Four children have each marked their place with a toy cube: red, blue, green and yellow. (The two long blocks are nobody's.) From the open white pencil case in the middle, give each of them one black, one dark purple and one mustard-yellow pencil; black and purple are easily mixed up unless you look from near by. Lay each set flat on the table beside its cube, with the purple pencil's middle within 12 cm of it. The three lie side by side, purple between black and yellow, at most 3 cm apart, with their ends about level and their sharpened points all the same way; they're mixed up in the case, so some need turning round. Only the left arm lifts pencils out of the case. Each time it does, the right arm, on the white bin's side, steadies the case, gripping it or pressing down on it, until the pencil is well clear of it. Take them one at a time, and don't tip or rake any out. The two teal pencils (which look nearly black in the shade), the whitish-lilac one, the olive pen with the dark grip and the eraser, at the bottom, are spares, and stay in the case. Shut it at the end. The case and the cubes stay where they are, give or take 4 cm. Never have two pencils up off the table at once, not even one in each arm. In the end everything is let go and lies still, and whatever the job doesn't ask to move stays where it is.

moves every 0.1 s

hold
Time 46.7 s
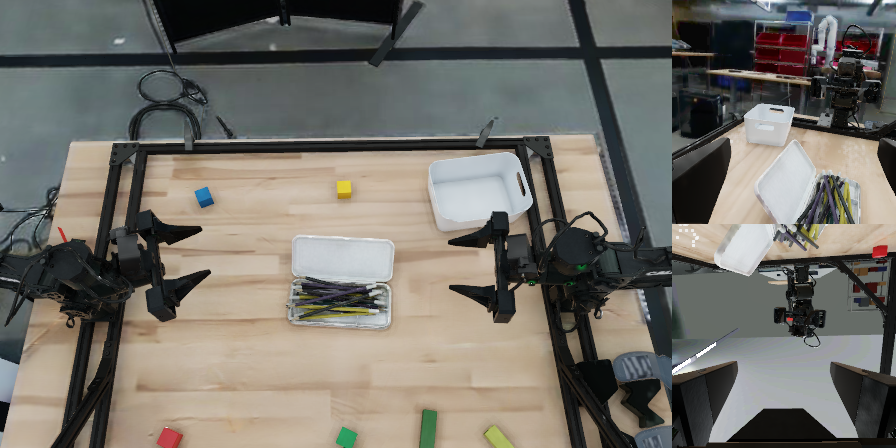C566 R550714322401510507493496400080 L446704324595493530529492405080

L501498500501500502500
L502495499501501504500
L503492498502501506500
L504491497503501508500
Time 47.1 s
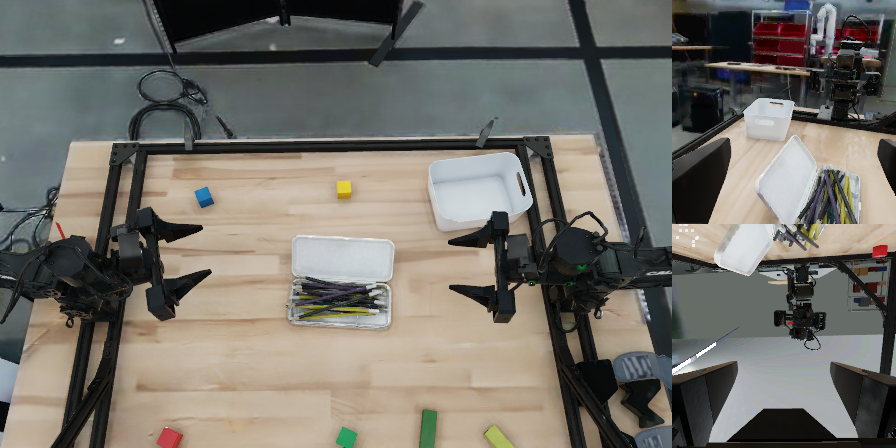C566 R550714322401510507493496400080 L447702324596499529529496404080

L506489497503502510500
L508488497503502512500
L511488495503503513500
L514488494503503514500
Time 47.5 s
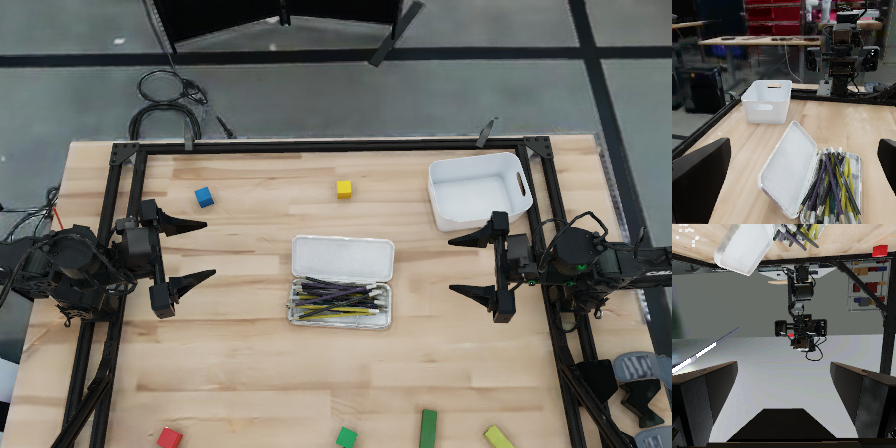C566 R550714322401510507493496400080 L451698323595514526526504404080

L516487495503503516500
L519488494503504517500
L522491495503504518500
L525494495502504518500
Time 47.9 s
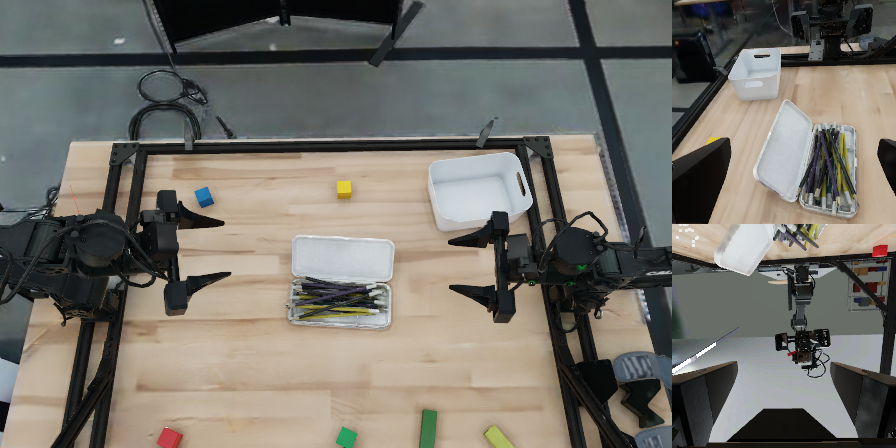C566 R550714322401510507493496400080 L459694321590536522519513403080

L527496494502504519500
L529500494501504520500
L530504495500504520500
L531507497499503520500
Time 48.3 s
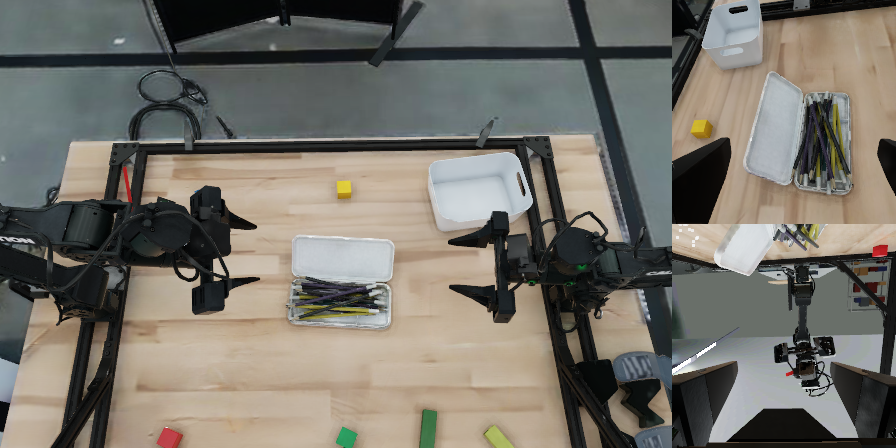C566 R550714322401510507493496400080 L471695319577561518509517402080

L531511497499503520500
L531514498498503519500
L530517498497503518500
L527520499497503518500
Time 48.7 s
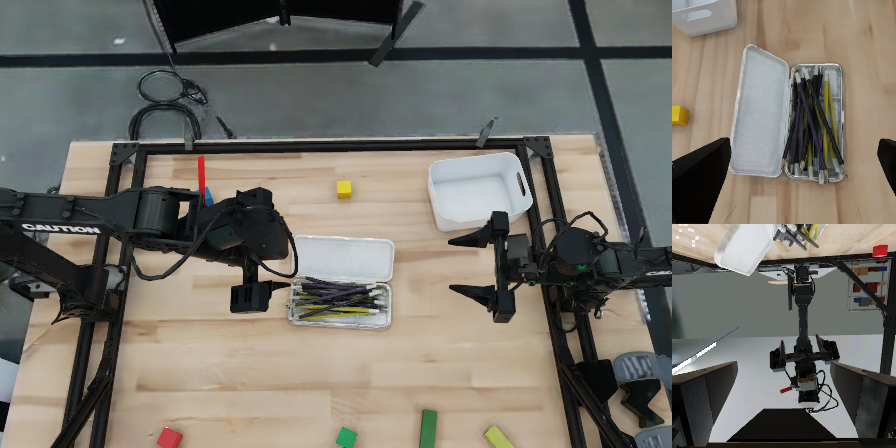C566 R550714322401510507493496400080 L482700319561578513501515401080

L525521499497503517500
L523523500496502516500
L521524501496501515500
L518524502496501514500
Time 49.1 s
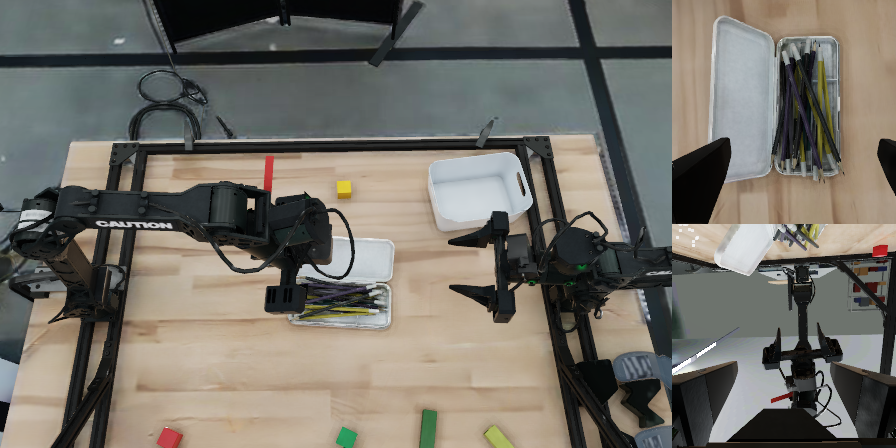C566 R550714322401510507493496400080 L492711319539592506495508400080

L515522501496502513500
L512520501497501511500
L509518501497501509500
L507515502498500507500
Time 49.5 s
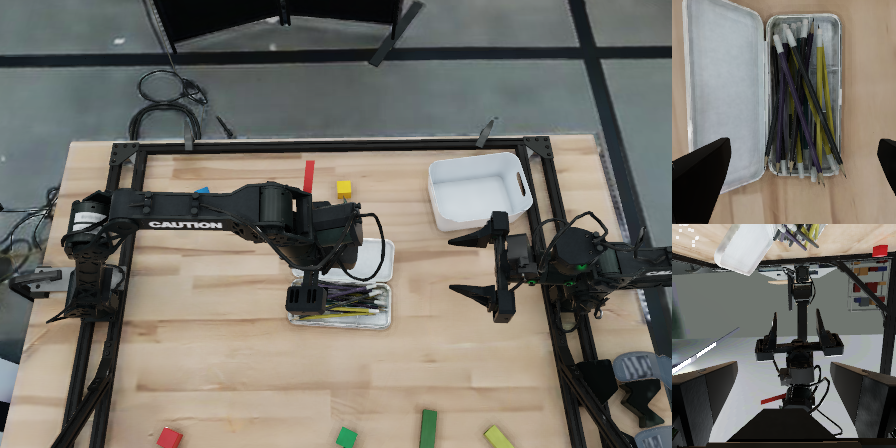C566 R550714322401510507493496400080 L496719320526597501493503400080

L505510502498500505500
L503505500
L501502500
hold
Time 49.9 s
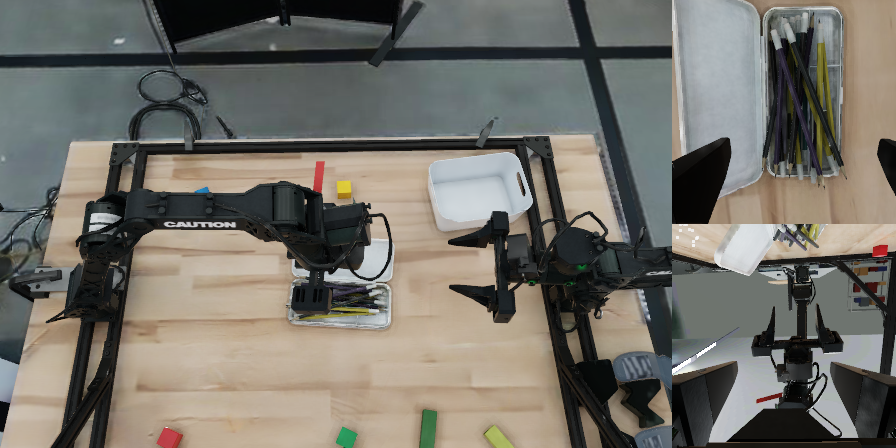C566 R550714322401510507493496400080 L497721320522597499493501400080

hold
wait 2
R497505498500499498460 L500500494500500500460
R494510496500498496460 L499498488500500500460
R493513494501498495460 L498499485500500500460
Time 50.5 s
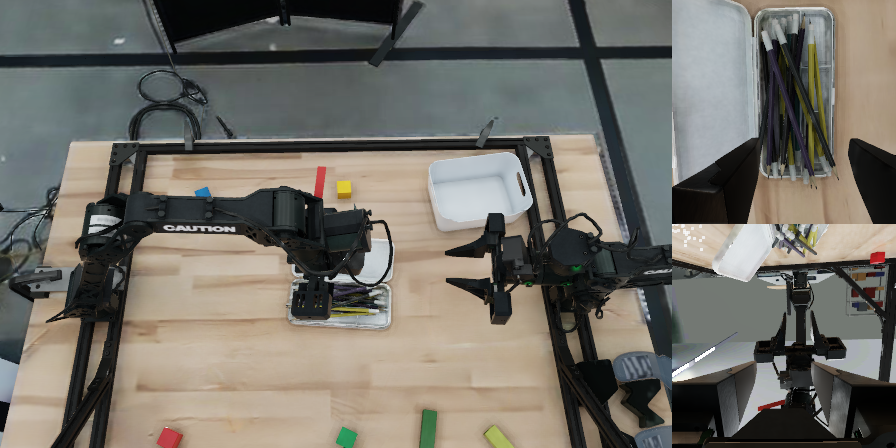C566 R548716321401513505494496400041 L497721317522597499492500400042

R493514494501498495460 L498499486500499499463
R493513494500498496465 L497499487500499499475
R493512495500498495482 L497499486500500500489
R494510496500498496500 L498499489
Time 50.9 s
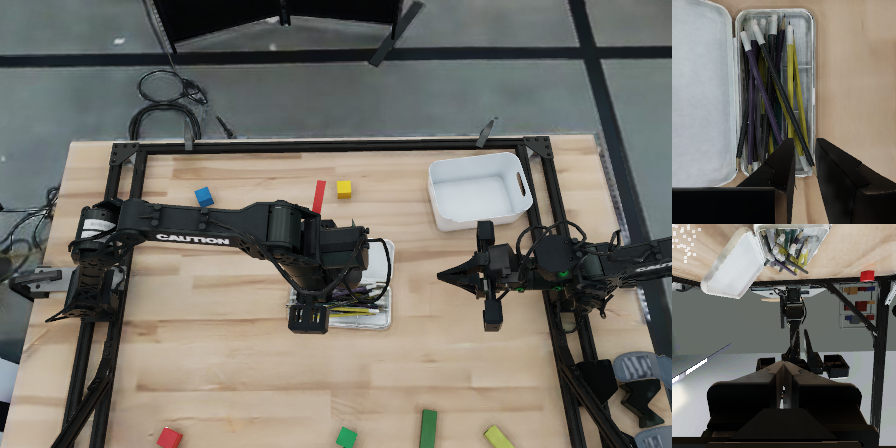C566 R546721319402519503497497400000 L496721311523597499493501400011

R494510496501498496500 L499499489
R494512495501498496500 L498499488
R493513494501498495500 L498499486
R493512494500498495500 L498499486500499499500
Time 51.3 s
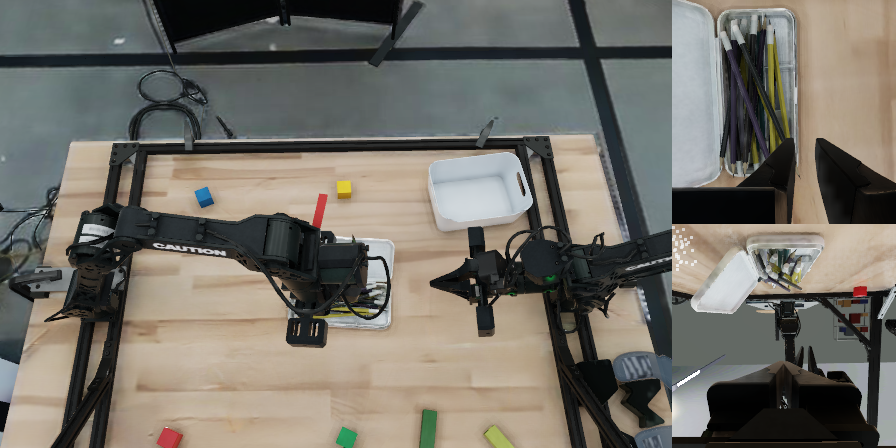C566 R543726317403525500500498400000 L496720306523597499492501400011

R493511494500498496500 L497499486
R493513495500498496500 L498499487
R494510496501498496500 L498498489
R494509496501498496500 L498499489
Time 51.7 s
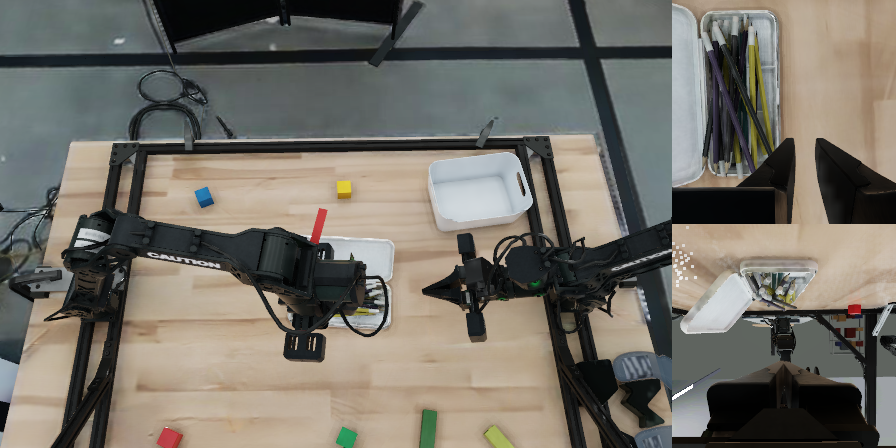C566 R541732315405533498502499400000 L495720301524597499493501400011

R494510495500498496500 L498499488
R493512494500498495500 L498498487
R493511494500497496500 L498499486
R493511495501498496500 L499499487500499499500
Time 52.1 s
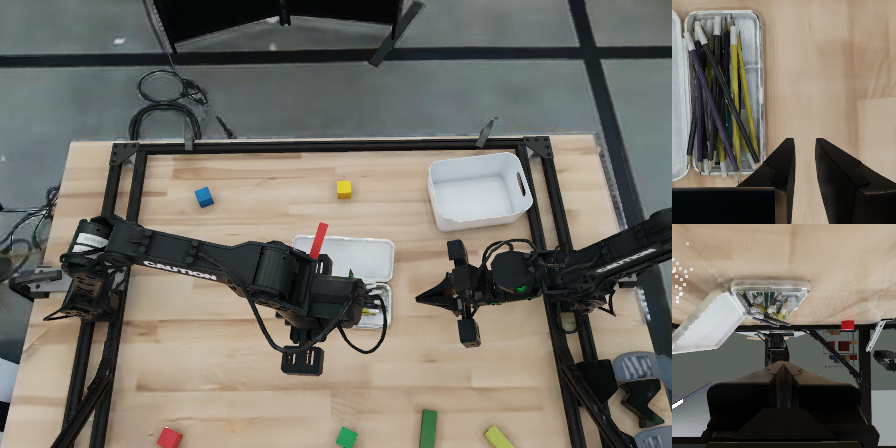C566 R538736313408539495505500400000 L495720296524597499493501400011

R493510495501498496500 L498499488
R494510495501498496500 L498499489
R497507498 L499500493
R497505498500499498500 L499499494
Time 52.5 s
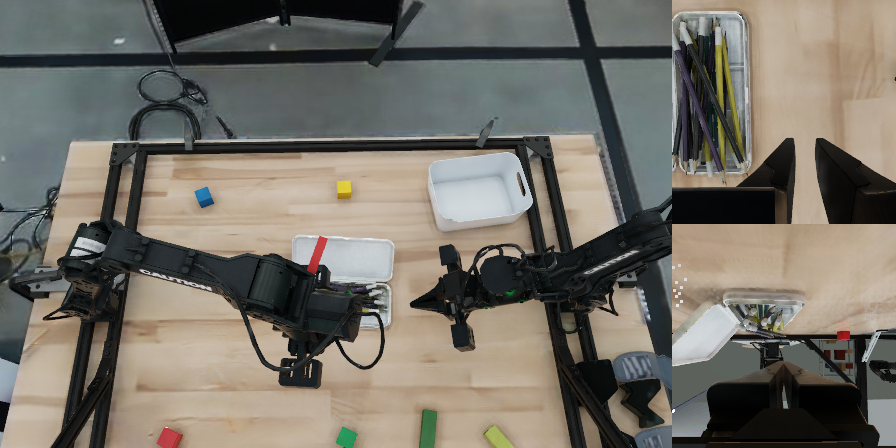C566 R536740311410543494507500400000 L494719292525597500494501400011

R496506497500499498500 L499499493
R496507497500499497500 L499499492
R497506497 L499500493
R496505498500499498500 L499500495
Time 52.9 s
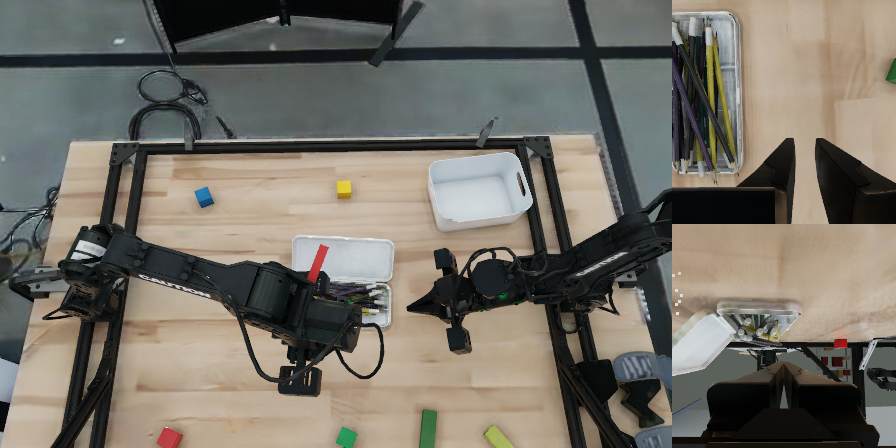C566 R535742310411546493508500400000 L494719289525597500493501400011

R497505497 L499500495
R497504498501499498500 L499500496
R498505498 L499499496
R497504498500499499500 L499499496
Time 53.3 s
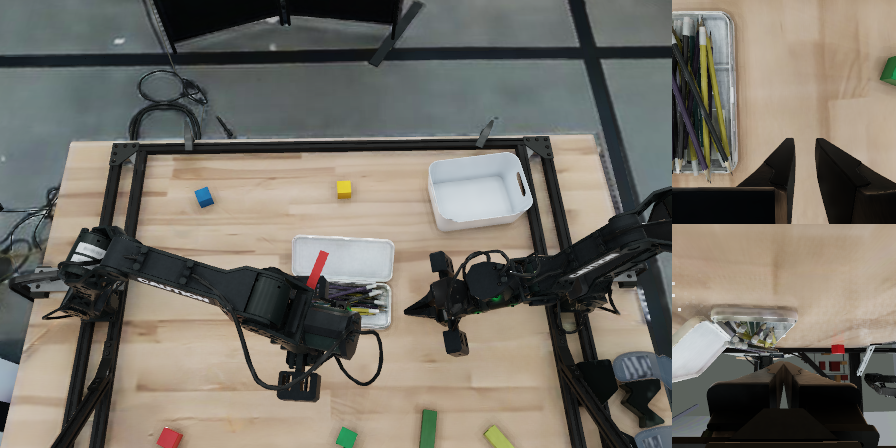C566 R534744309413548492509500400000 L494719287525597500494501400011

R498504498500499498500 L500500496
R498503498 L500500496500499499500
R498504498 L500499496
R498503498500499499500 L499499496
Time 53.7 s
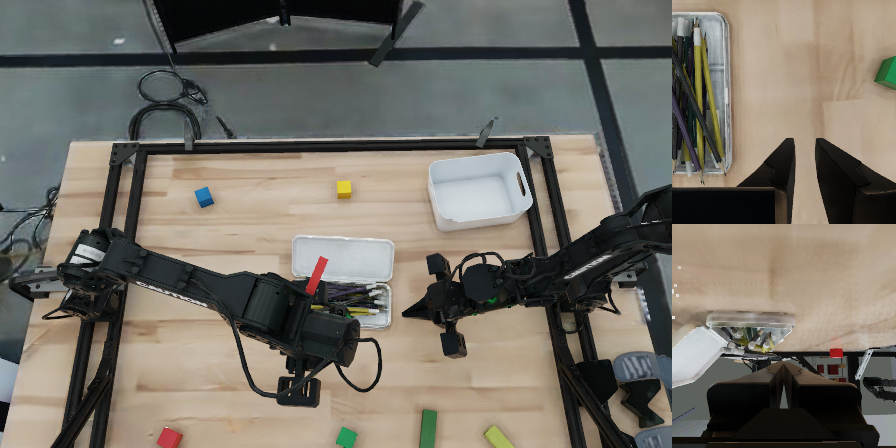C566 R533746308413549491510500401000 L494719285526597500494501400011

R497503498 L499499496
R498504499500499498500 L499499496
R498503499 L500499496
R498504498501499498500 L499500497
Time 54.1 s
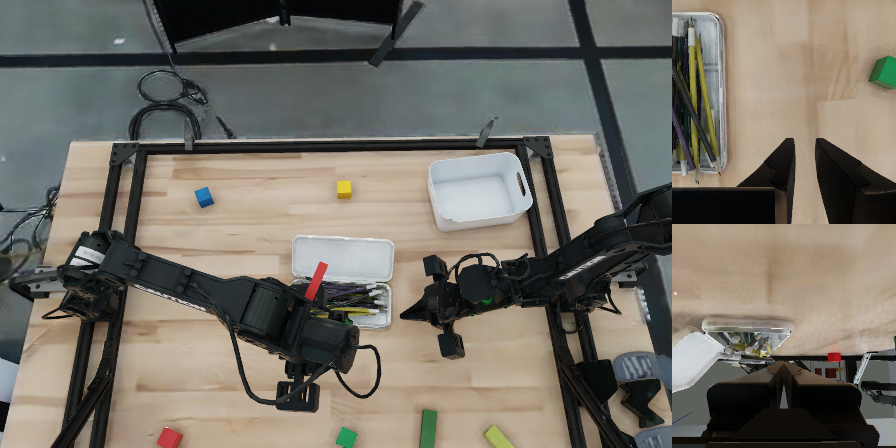C566 R532747308415551490512500401000 L494719284526597500494501400011

R499503499 L499500498
hold
hold
hold
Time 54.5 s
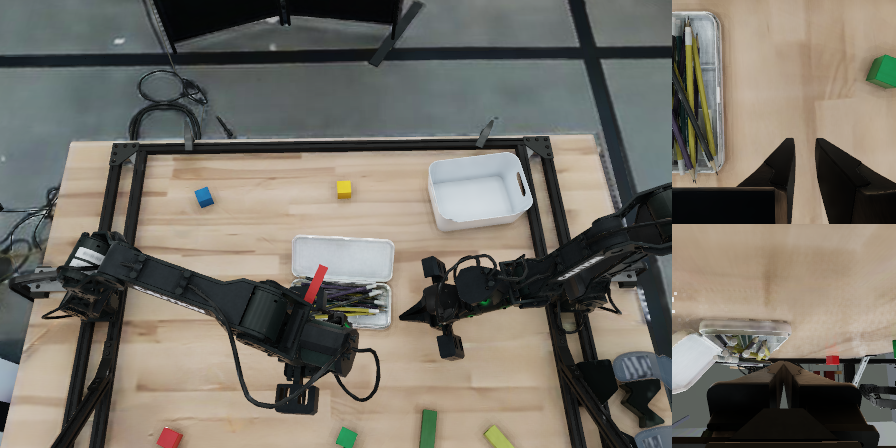C566 R532748307415552490512500401000 L494719283526597500494501400011

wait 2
R490504503
R483508504
R485505504
R492508501
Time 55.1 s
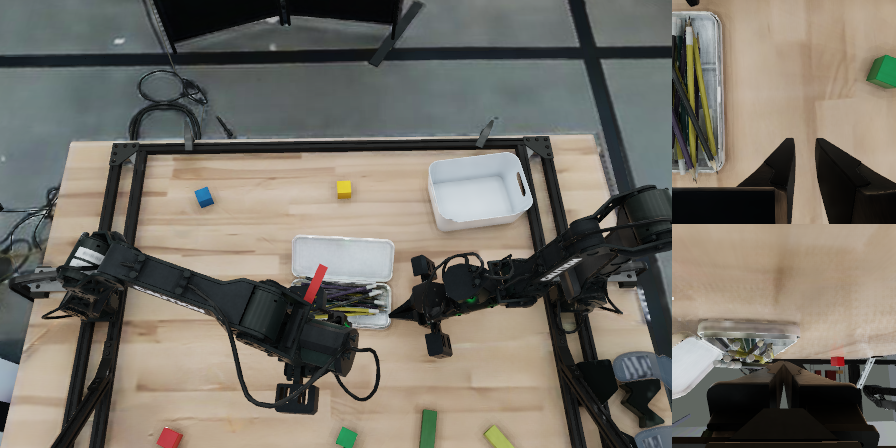C566 R527750309415552490512501401000 L493719283526597500494501400011

R497512500
R498508500
R500506500
R501507500
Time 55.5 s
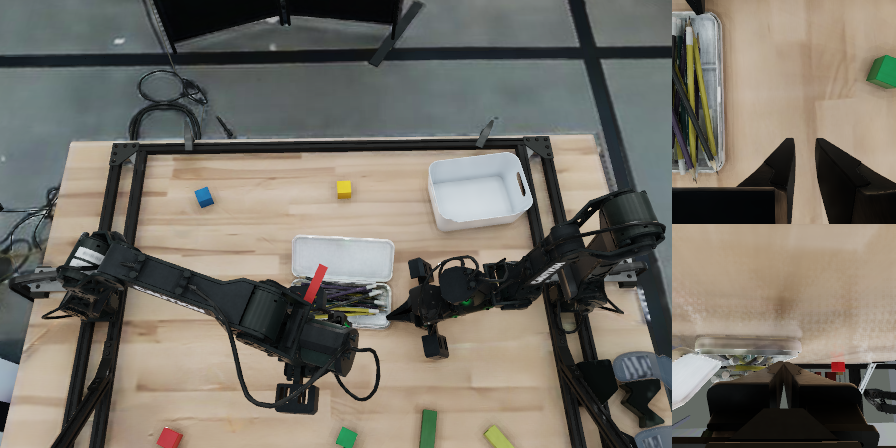C566 R526753309415552490512501401000 L493719283526597500494501400011

R501508500
R501507500
R501506500
R501506500
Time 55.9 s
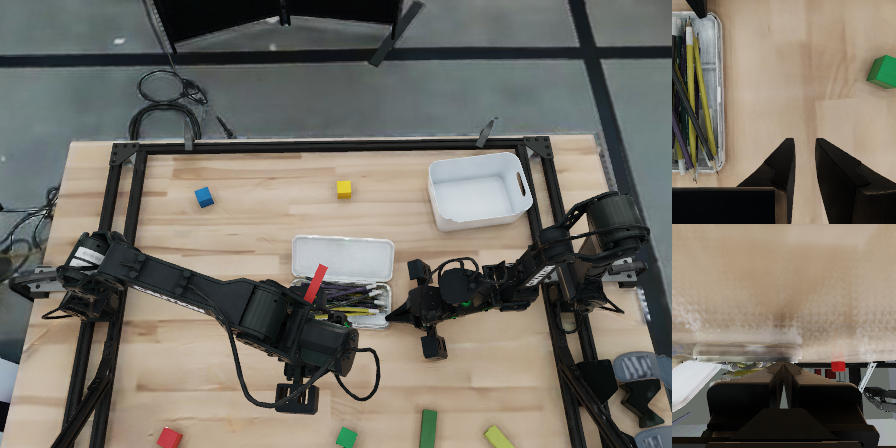C566 R526754309414550490512501401000 L494719283526597500494501400011

R502507500
R502508500
R503507500
R503505501
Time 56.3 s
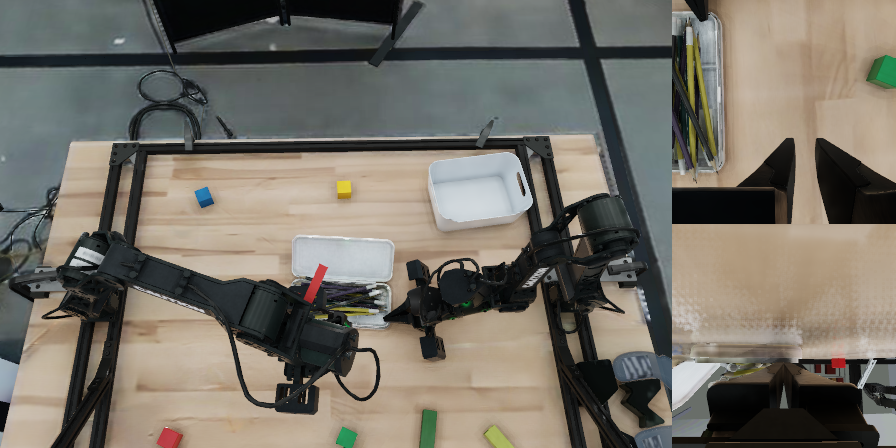C566 R525755308413548490512501401000 L494719283526597500494501400011

R504506500
R503505500
R503504500
R503505500
R504505500
R504506500
R503505500
R503504500
R504505501
R503505500
R504505500
R504505500
R504506500
R504506500
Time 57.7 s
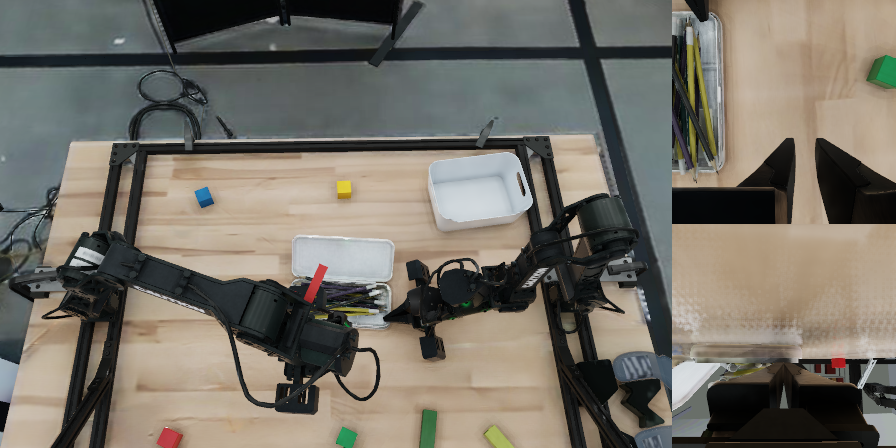C566 R525755308413548490512501401000 L493719283526597500494501400011

R504505500
R503505501
R503505500
R503505501
R503505500 L503508510500498502500
R504505500 L508530535501491508500
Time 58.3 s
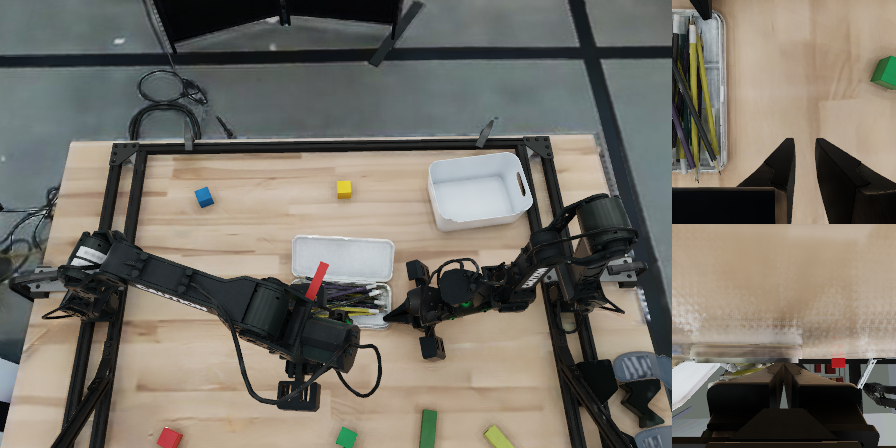C566 R525755308413548490512501401000 L494721286524597501497501400011

R504506500 L509554564501484515500
R504505500 L503566580499480518500
R503504501 L495561575497481517500
R504505501 L492541550498487511500
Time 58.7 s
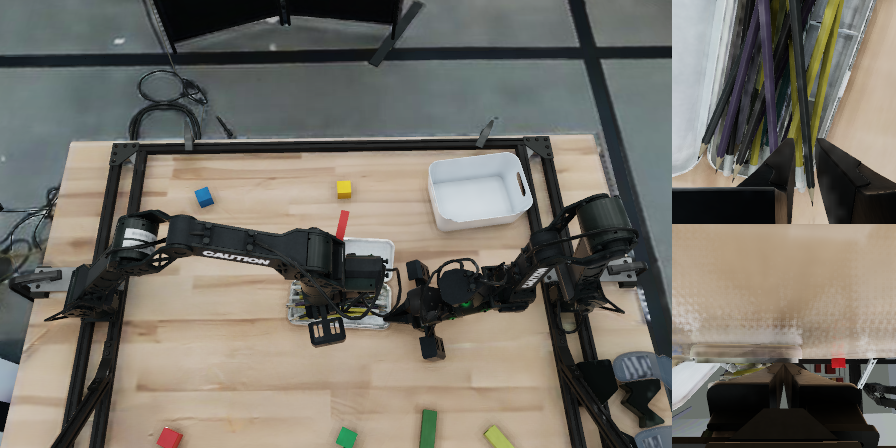C566 R525755308413548490512501401000 L493744315501600502522502403011

R503505500 L495517520499495505500
R503505500 L499503502
R504505500 L500500499
R504505501
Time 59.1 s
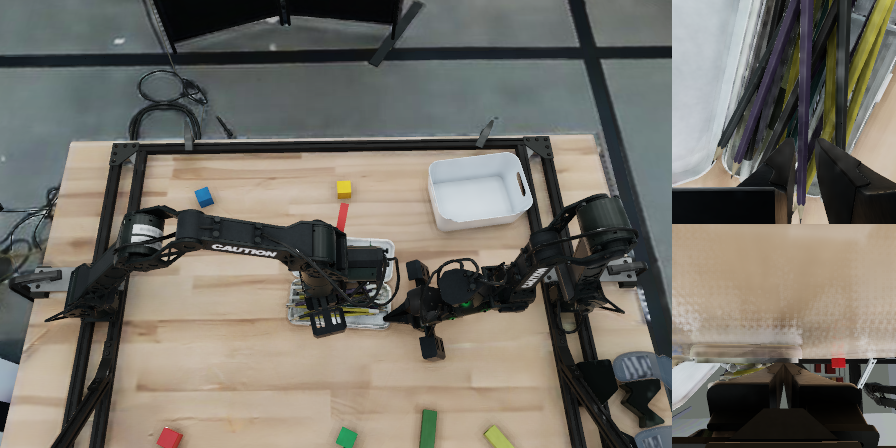C566 R525755308413548490512501401000 L493746317499600501524502403011

R503505500
R503505500
R504505500
R504506500
R504505501
R503505501
R504505501
R504505499
R504505499
R503505501
R503505501
R503505500 L499505498
R504505500 L498511498
R504505500 L498510498
